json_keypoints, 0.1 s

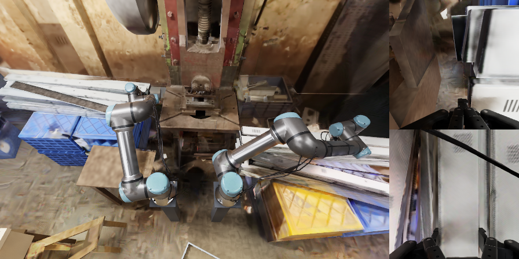R 314 -941 58, 0 -2 -100, 99 -12 1, 62. L 819 461 -3, 45 -6 -89, 13 99 0, 0. Camera -330 -10 1208, 57 1 -82, 1 -100 -1
{"right": {"points": [314.0, -938.7, 178.3, 273.5, -936.3, 58.1, 355.2, -946.1, 58.5]}, "left": {"points": [764.5, 467.8, 103.4, 820.0, 470.8, -3.5, 817.4, 450.5, -3.4]}}

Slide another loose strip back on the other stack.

{"right": {"points": [314.0, -937.5, 175.8, 290.6, -937.3, 55.7, 338.1, -943.0, 56.0]}, "left": {"points": [760.5, 455.9, 136.7, 817.9, 477.9, 29.3, 808.1, 418.2, 28.9]}}
